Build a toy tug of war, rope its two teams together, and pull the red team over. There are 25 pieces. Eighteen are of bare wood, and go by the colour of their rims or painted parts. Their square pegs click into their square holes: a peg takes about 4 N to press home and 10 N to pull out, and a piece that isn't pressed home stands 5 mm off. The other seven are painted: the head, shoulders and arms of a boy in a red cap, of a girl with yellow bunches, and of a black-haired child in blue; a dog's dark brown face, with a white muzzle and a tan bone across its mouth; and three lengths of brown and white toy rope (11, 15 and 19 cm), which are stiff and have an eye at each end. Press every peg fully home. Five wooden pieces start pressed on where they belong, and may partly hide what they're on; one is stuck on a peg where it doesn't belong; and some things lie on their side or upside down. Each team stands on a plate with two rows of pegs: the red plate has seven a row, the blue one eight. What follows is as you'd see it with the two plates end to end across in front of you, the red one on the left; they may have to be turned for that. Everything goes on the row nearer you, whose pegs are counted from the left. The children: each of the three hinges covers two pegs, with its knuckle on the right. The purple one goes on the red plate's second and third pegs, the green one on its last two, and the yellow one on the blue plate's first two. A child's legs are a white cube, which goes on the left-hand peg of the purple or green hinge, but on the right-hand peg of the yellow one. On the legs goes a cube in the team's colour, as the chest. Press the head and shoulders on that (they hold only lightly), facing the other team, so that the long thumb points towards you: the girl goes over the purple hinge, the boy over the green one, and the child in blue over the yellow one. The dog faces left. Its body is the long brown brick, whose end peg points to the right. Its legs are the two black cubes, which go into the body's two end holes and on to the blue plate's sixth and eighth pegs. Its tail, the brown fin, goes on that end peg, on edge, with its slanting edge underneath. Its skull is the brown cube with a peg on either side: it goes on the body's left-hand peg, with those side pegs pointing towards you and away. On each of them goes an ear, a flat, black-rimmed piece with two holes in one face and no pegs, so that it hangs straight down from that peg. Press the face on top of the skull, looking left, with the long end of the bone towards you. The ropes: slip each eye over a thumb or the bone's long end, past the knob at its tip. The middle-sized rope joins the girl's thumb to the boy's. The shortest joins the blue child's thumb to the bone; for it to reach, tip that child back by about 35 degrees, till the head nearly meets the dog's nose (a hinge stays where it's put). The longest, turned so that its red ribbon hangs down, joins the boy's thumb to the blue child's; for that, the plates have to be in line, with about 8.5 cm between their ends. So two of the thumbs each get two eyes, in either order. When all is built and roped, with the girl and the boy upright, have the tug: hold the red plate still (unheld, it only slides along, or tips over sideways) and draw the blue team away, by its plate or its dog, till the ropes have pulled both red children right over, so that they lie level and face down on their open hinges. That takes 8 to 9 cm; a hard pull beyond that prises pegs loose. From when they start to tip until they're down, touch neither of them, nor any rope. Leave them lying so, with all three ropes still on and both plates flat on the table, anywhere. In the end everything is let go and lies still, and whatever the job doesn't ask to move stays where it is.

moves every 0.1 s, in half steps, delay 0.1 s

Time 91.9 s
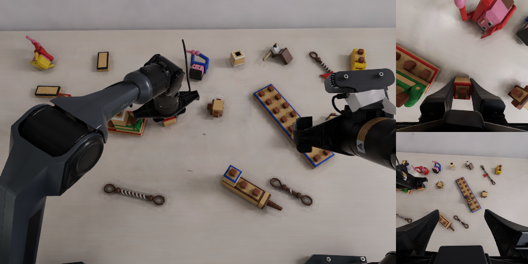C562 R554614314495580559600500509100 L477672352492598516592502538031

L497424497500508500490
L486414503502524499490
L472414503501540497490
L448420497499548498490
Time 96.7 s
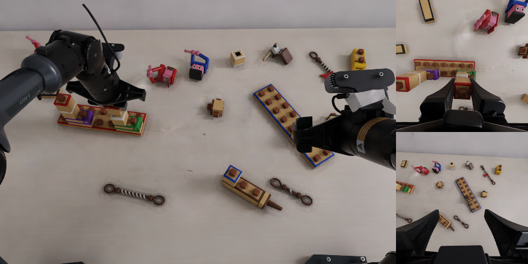C562 R554614314495580559600500509100 L451649346502598518599500487031

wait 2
L497504499
L497506497
L497508497
L497508499
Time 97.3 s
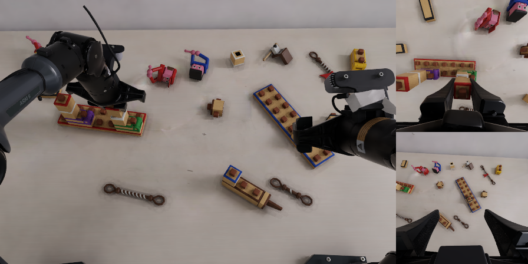C562 R554614314495580559600500509100 L451650346502598518599500487031

L498508501
L498508501
L498510501
L498512501
L498512501
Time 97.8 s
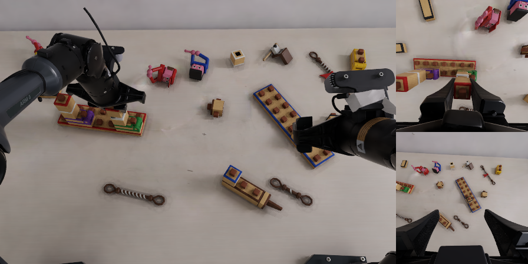C562 R554614314495580559600500509100 L451650345502598518599500487031

L498512501
L497512499
L497508497
L499502496
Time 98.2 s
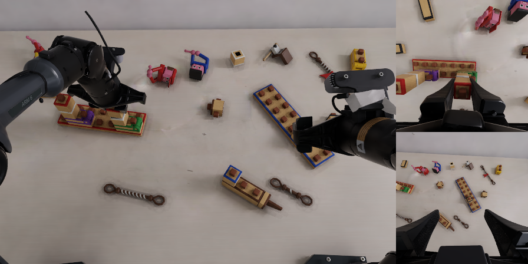C562 R554614314495580559600500509100 L451651346502598519599500487031

L499502496
hold
L499502496
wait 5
L497512492494498502490
L498524488490498501490
L495536480486498503490
L493546475482500504490
